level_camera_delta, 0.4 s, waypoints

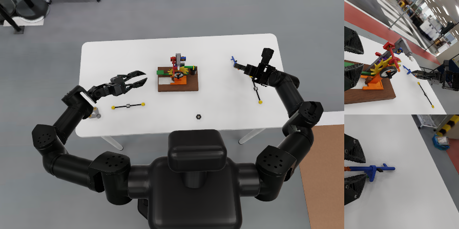R 364 1213 674, -35 71 61, 88 47 -4, 20. L -146 1064 535, 82 31 47, 22 59 -78, 17. Camera 1250, -1 95 30, 100 1 0

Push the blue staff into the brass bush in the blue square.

R500499501500500500480 L500500500500500500501
